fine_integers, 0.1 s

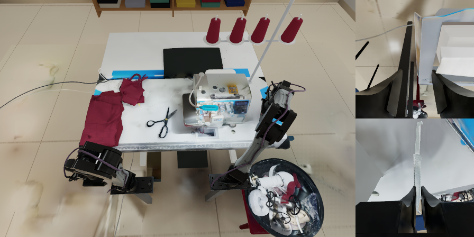R 335 -484 75, 18 -5 -98, -31 -95 -1, 9. L 51 411 -42, 1 12 -99, 100 -1 1, 52. Camera -179 42 971, 51 -3 -86, -4 -100 2
33507,-48356,7542,30656,-4891,2935,890,5130,41084,-4226,-21772,-21460,-1398,5184

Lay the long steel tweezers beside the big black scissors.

33512,-48359,7550,30654,-4890,2939,16,197,41227,-3917,-22730,-20333,-1575,5186
